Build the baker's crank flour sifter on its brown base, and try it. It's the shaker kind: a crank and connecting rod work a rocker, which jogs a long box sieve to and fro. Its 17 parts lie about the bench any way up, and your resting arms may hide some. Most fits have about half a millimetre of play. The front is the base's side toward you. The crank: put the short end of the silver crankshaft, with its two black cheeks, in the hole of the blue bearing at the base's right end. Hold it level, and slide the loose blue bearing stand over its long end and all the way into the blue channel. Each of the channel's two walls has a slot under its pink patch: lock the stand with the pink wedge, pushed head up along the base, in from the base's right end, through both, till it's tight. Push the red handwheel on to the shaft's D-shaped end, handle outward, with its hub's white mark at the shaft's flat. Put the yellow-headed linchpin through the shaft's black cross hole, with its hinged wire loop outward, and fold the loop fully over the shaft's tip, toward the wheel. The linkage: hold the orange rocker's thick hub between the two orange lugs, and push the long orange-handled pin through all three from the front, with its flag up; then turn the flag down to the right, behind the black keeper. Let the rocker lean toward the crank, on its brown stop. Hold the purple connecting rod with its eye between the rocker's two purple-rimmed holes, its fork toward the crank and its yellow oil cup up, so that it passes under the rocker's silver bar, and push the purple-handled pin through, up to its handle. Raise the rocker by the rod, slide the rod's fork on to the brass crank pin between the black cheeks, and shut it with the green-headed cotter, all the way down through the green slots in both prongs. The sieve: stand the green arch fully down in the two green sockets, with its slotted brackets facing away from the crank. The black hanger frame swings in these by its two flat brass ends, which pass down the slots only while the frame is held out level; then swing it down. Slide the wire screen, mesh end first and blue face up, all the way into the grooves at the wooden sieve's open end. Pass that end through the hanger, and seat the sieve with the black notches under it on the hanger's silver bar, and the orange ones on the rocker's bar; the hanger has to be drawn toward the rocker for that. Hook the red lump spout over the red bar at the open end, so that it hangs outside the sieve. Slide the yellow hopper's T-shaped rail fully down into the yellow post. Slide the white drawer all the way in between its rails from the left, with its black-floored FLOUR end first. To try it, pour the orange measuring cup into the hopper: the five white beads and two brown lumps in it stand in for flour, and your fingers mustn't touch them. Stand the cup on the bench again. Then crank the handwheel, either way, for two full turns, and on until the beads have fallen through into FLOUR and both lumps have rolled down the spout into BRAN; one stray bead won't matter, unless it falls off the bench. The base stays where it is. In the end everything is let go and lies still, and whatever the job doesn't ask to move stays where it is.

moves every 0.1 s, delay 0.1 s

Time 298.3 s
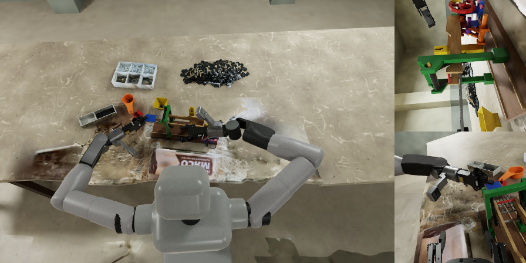C561 R476744382407534509519525595063e602699332 L432757413578504563495600500002e373725300

L505501499
L504501499
L504501499
L505501499500501501500
